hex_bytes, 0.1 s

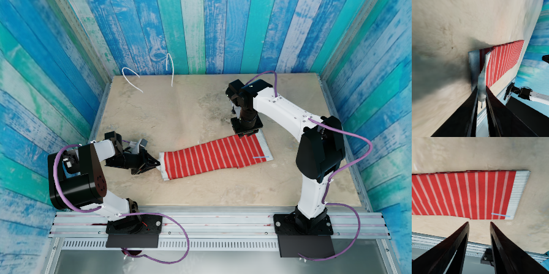R 131 724 420, 1 100 -1, 97 -1 26, 30. L -220 810 336, 72 68 16, 65 -74 19, 11. Camera 852, -2 87 49, 100 2 0

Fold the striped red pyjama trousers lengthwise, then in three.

800800800800800800ABA8017F98087EC8047FFFFF
